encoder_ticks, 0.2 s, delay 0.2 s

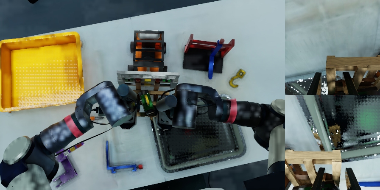R joints -51 -42 51 -116 -45 83 85, 271 -68 95, 6 20 -98, -97 23 -2, 35. L joints -61 39 -54 -103 55 83 -55, 297 43 92, -3 -20 -98, 97 -23 2, 35. Camera 172 24 992, 20 -4 -98, -19 -98 0
1470,1573,2632,732,1534,2989,3015,35,1358,2491,1439,876,2676,2990,1422,35

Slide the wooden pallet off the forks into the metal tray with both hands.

1473,1579,2639,750,1542,2977,3008,34,1362,2484,1433,889,2669,2980,1428,34
